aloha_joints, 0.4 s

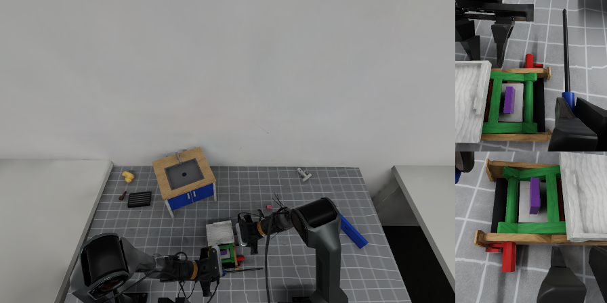R joints 22 118 -41 -89 -36 16, 241 -65 26, -4 62 -79, 99 15 7, 34. L joints -62 103 -21 24 -28 -6, 115 -2 65, 11 -63 -77, -99 -11 -6, 12. Camera -78 -27 965, 63 1 -78, 1 -100 0
[-1.073, 1.794, -0.370, 0.425, -0.483, -0.109, 0.12, 0.387, 2.067, -0.710, -1.558, -0.636, 0.276, 0.35]

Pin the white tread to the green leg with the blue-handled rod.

[-0.722, 1.657, -0.308, 1.174, -0.541, -0.252, 0.00, 0.387, 2.067, -0.710, -1.558, -0.636, 0.276, 0.34]
